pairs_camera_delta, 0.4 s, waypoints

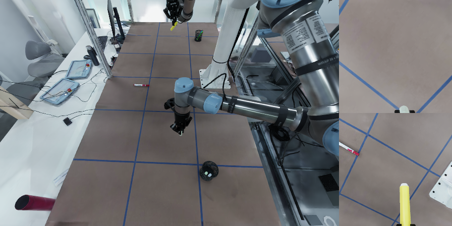R 33 -588 935, 12 75 65, 89 -38 27, 14. L 63 102 793, 1 71 71, 80 -44 42, 15. Camera 923, 0 -58 -82

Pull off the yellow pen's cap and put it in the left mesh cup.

R: grip=-14 | L: position x=+107 y=+115 z=-55 rotation rx=-4.1 ry=+4.0 rz=-8.4 grip=-14
